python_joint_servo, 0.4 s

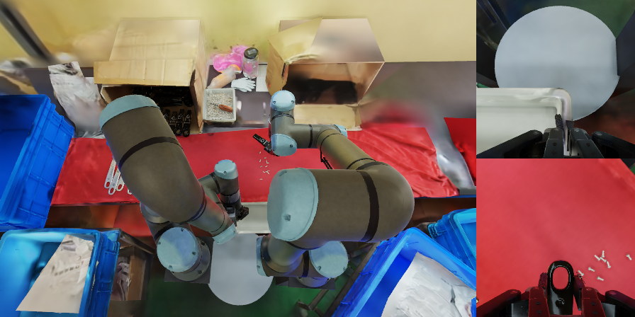R joints 91 -87 126 -131 -94 -49, 429 -97 81, 2 -5 -100, -77 64 -5, 32. L joints 33 -81 160 -163 -110 -58, 155 64 -56, -33 -10 -94, -6 100 -8, 5. Camera -121 35 1002, 48 2 -88, 4 -100 0
right.servo_j([1.589, -1.520, 2.205, -2.292, -1.633, -0.860])
right.gripper.move(0.032)
left.servo_j([0.584, -1.416, 2.786, -2.849, -1.916, -1.011])
left.gripper.move(0.005)

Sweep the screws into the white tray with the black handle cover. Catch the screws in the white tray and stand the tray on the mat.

right.servo_j([1.578, -1.453, 2.180, -2.346, -1.619, -1.095])
right.gripper.move(0.000)
left.gripper.move(0.000)
